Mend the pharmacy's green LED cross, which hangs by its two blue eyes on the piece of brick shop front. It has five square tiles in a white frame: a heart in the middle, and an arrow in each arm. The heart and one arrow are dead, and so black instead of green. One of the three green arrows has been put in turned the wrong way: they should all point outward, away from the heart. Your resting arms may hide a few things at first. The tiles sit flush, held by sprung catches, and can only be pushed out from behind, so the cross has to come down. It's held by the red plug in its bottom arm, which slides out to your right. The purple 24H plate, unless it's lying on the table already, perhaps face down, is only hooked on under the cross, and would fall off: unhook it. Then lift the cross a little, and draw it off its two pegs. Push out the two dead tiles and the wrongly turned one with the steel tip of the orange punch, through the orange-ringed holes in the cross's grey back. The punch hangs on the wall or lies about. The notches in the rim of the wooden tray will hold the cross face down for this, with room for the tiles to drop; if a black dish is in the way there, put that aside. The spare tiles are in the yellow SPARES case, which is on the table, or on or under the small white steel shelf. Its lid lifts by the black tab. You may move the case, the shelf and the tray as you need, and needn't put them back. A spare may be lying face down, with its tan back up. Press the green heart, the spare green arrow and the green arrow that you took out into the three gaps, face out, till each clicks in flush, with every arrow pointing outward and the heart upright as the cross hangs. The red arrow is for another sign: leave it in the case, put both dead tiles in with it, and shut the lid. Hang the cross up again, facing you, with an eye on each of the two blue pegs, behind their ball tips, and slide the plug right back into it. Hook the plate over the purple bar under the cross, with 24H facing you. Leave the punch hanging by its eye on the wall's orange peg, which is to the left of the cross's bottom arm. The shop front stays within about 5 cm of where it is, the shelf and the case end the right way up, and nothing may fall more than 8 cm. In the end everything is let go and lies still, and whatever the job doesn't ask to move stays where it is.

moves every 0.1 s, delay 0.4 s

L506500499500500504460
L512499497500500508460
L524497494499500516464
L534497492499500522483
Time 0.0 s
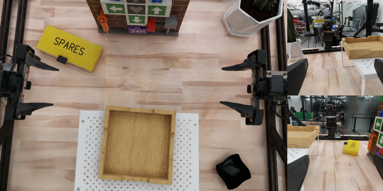C582 R548639276400501507507495600080 L445635273599496489489505401080

L545497490499500530493
L551500488500500536500
L554499488500499538500
L553500488501499538500
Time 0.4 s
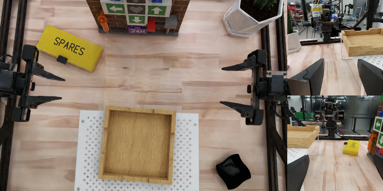C582 R548639276400501507507495600080 L453635270598517489488502401033

L548497489502498534500
L544498490502498531500
L537498492502498527500
L533497492502498524500
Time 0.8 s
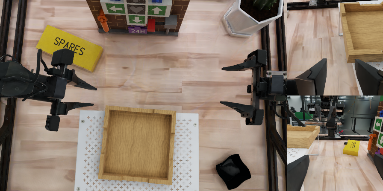C582 R548639276400501507507495600080 L474636266575565491489498401032

L523498495502499518500
L517499497502499513500
L508498498501500506500
L503498500
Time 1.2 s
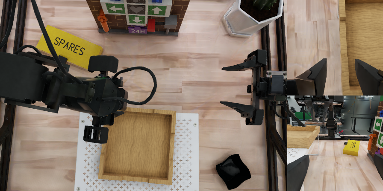C582 R548639276400501507507495600080 L489636262544590496492499400032

hold
hold
hold
hold
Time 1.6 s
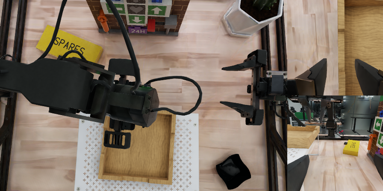C582 R548639276400501507507495600080 L493636260533594497493500400032

L501502500
L502507499
L504514499
L506517499
L506517499
L505516500
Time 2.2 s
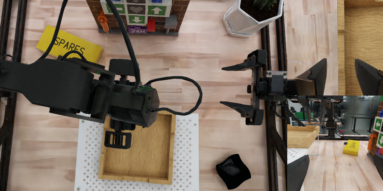C582 R548639276400501507507495600080 L494637260533594497493500400032

L504513500
L503511501
L501506500500500500468
L500502500500500500468
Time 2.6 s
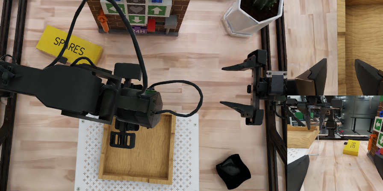C582 R548639276400501507507495600080 L496644260534594497493500400032

L500501500500500501480
L500500501500500500490
L500500501500500500490
L500501501500500500490
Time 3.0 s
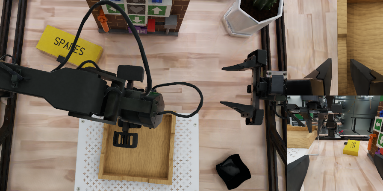C582 R548639276400501507507495600080 L497646260534594497493500400010

hold
hold
hold
hold
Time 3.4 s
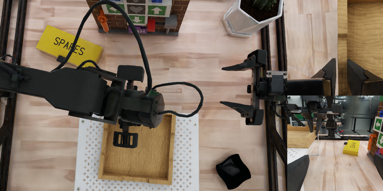C582 R548639276400501507507495600080 L497646260533594497493499400010

L500497500
L499494499
L499486500
L500480500
L500482500
L500487500
L500494500
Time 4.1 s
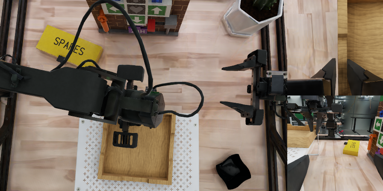C582 R548639276400501507507495600080 L496644260533594497493499400010

L500497499
hold
hold
hold
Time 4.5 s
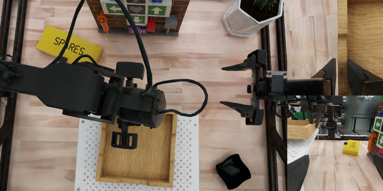C582 R548639276400501507507495600080 L496639260533594497493499400010

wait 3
L494498500
L488497502
L472496502
L459494503500500501490
L449493503
L445494502500499501490
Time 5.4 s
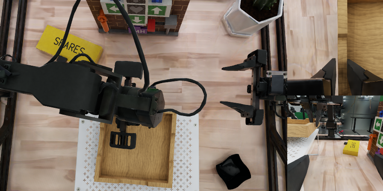C582 R548639276400501507507495600080 L494638260533594497493499400010

L443496501
L443497500500499501490
L443502500
L442503499500499501490
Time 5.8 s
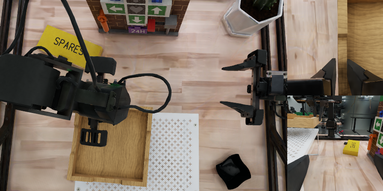C582 R548639276400501507507495600080 L476635262533594497493500400010

L443509497
L444514495500498501490
L449524493
L454531493
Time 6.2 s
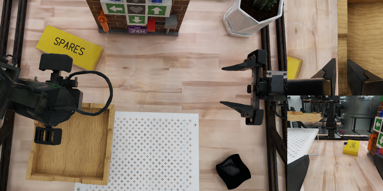C582 R548639276400501507507495600080 L453634262532595498494500400010

L464542492499499501490
L473549491
L484555492500498501490
L492556493
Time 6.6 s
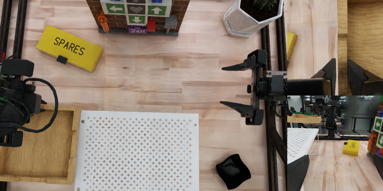C582 R548639276400501507507495600080 L432642260532595499496500400010

L500553495500498499490
L504549495
L505535497
L503523498
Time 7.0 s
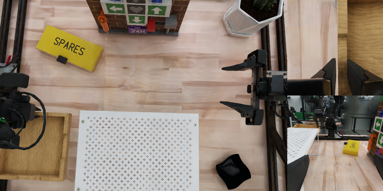C582 R548639276400501507507495600080 L424662257532595499498500400010

L502510499
L500504500
hold
hold
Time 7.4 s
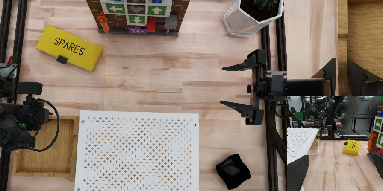C582 R548639276400501507507495600080 L425677256533594499498500400010

hold
L500504500
L500508500500500501490
L499511500
L499513500
L500512501
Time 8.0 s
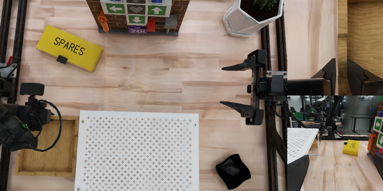C582 R548639276400501507507495600080 L425678256533594499498500400010

L500510501
L500505500501500501522
L499502500501500501522
L500500500500500500519
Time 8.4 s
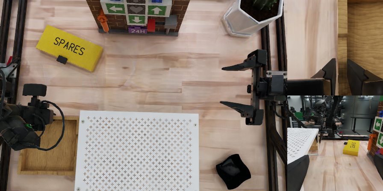C582 R548639276400501507507495600080 L425682256532595499498499400010

hold
hold
hold
hold
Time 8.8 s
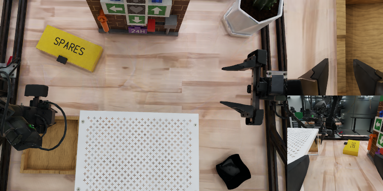C582 R548639276400501507507495600080 L426684256532595499498500400031

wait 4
R496501503497503497460 L498495500
R492502506494505494460 L496490500
R484505513487512487468 L493481500
R477506519481518482487 L492474500
R471507523479525480500 L493478500
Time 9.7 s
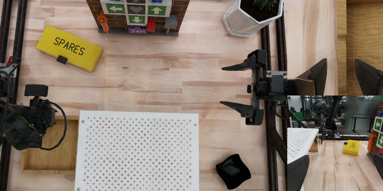C582 R547640276400503507507496600068 L425683256532595499498500400032

R468510526479528479500 L494485501
R467510527483532481500 L498492500
R467515528485536481500 L499497500
R466510529491538485500
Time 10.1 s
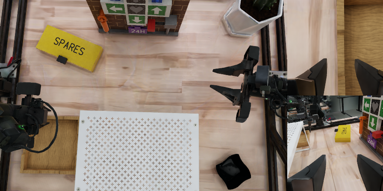C582 R539641283407528526531515594037 L422675256532595500498500400032

R466511530494539486500
R463510532501540490500
R462509532506540492500
R463509532512536495500
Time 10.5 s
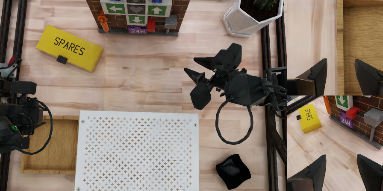C582 R526647293439558555575519564037 L422673256532595499498500400032

R464507530515531497500
R473505522513520498500
R482502514509511499500
R492502506504504499500
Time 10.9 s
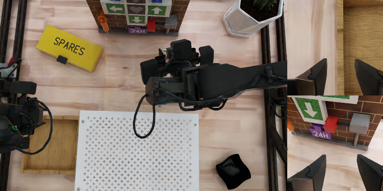C582 R511652306485558580599505516037 L422673256532595499498500400032

R498500501
hold
hold
R500503504
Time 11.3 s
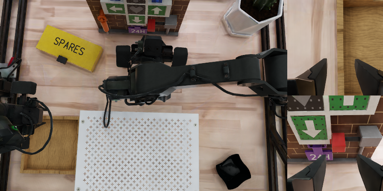C582 R503653313503546589600501496037 L422673256532595499498500400032

R500504508501500500500
R500508513
R500509517502499498500
R500508516
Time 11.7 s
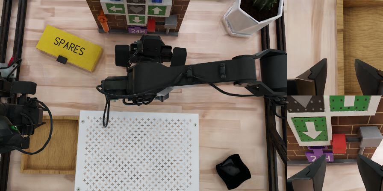C582 R503654313503546589600502496037 L422673256532595499498500400032

R501507514
R500506511
R501506509
R500502505500500500494
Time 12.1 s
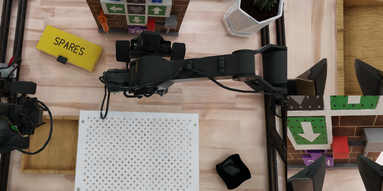C582 R503657319502545589600500497037 L422673256532595499498500400032

R500502502500500500494
R500501500500500500488
R501501500500500500488
R501500500500500500488
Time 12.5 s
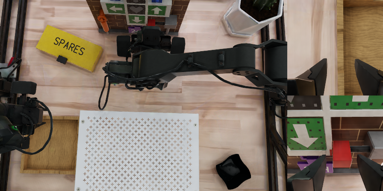C582 R504659323503545589600500497035 L422673256532595499498500400032

R501501500500500499488
R500500500500500500488
R500500500500500500494
R500500500500500500494
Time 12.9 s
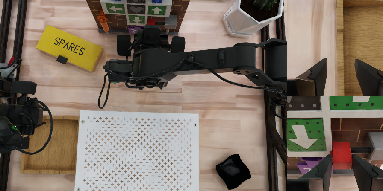C582 R504659323502545589600500497022 L422673256532595499498500400032

R500501500500500500494
R500500500500500500504
hold
hold
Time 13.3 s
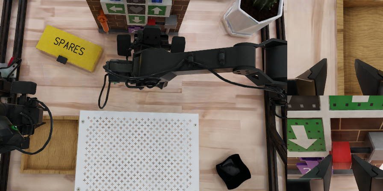C582 R504659323502545589600500497022 L422673256532595499498500400032

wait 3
R502500500
R504500500
R503500500
R503500499
R504501499
R505500499
R504500500
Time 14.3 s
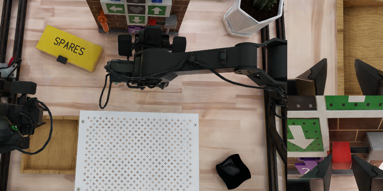C582 R505659323502545590600500497022 L422673256532595499498500400032

R503500500
R504500500
R505500500
R504499500
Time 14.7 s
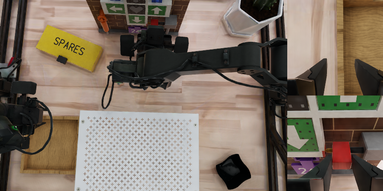C582 R506659323502545590600500497022 L422673256532595499498500400032

R504500500
R504500499
R503500499
hold
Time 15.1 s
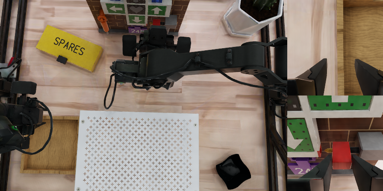C582 R508659323502544590600500497022 L422673256532595499498500400032

hold
hold
hold
hold
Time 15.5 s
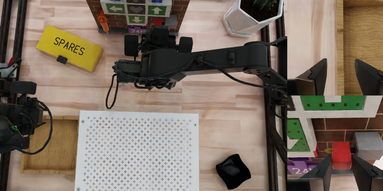C582 R509659323502545590600501497022 L422673256532595499498500400032

hold
R500500500500500500514
R501500500500500500512
R500500500500500500508
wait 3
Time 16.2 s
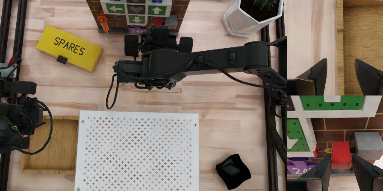C582 R509659323503545589600500497033 L422673256532595499498500400032

R500497495
R500494489
R499490479
R500487473
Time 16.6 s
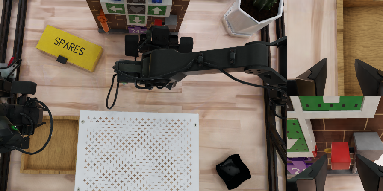C582 R509659323502545589600500497033 L422673256532595499498500400032

R497491477500500500540
R494497483499500500540
R483509495499500500530
R475518503500500500511
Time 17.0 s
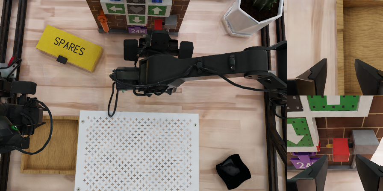C582 R508655316502544590600501497033 L422673256532595499498500400032

R470525511
R470527514500501501500
R477520510
R485512506
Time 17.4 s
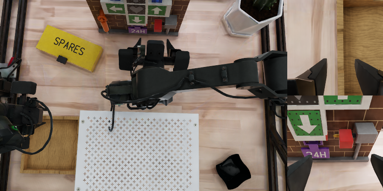C582 R503658312502545589600500497074 L422673256532595499498500400032

R494505503
R498502501
hold
hold
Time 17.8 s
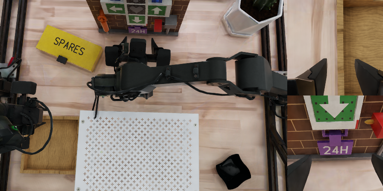C582 R494666317503545589600502496074 L422673256532595499498500400032

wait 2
R500503504
R500504508
R500507514
R499508517501499500500
R499507518
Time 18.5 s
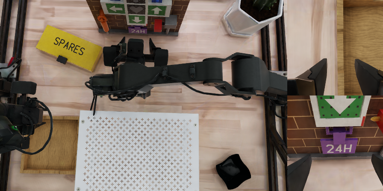C582 R493667317503545589600501496074 L422673256532595499498500400032

R499506515
R500505512
R500504510
R500502504500500499494
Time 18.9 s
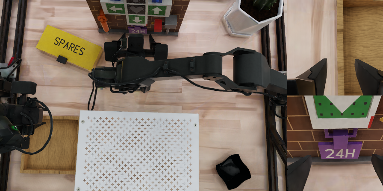C582 R493670324502545589600501498074 L422673256532595499498500400032

R500501501500501500494
R500501501500501500488
R500500501500500501488
R500499501500500500488
